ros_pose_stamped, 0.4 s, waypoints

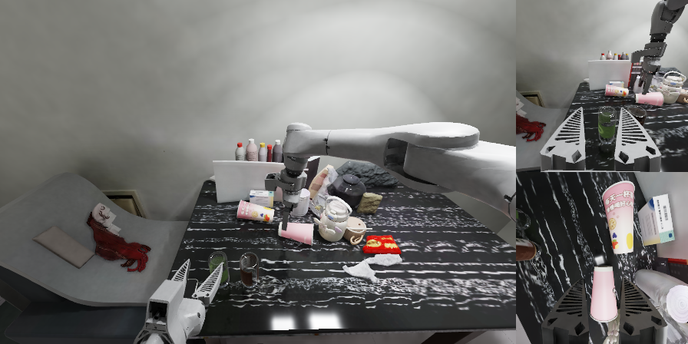R 589 -94 104, 7 0 -100, 95 -30 6, 83. L 346 173 171, 93 -10 -34, -11 -99 0, 84. Base. Camera 46 26 676, 84 0 -54, 0 -100 0
right_pose: {position: {x: 0.5892, y: -0.0936, z: 0.1038}, orientation: {x: 0.807, y: 0.590, z: 0.028, w: 0.019}}
right_gripper: {position: 0.0832}
left_pose: {position: {x: 0.3456, y: 0.1734, z: 0.1709}, orientation: {x: 0.818, y: -0.045, z: 0.573, w: 0.032}}
left_gripper: {position: 0.0835}
base: {forward: 0.0000, left: 0.0000, turn_left: 0.000}

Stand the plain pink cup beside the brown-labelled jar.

right_pose: {position: {x: 0.5953, y: -0.0948, z: 0.0926}, orientation: {x: 0.807, y: 0.590, z: 0.027, w: 0.017}}
right_gripper: {position: 0.0851}
left_pose: {position: {x: 0.3455, y: 0.1736, z: 0.1707}, orientation: {x: 0.818, y: -0.050, z: 0.573, w: 0.028}}
left_gripper: {position: 0.0851}
base: {forward: -0.0002, left: -0.0003, turn_left: -0.001}
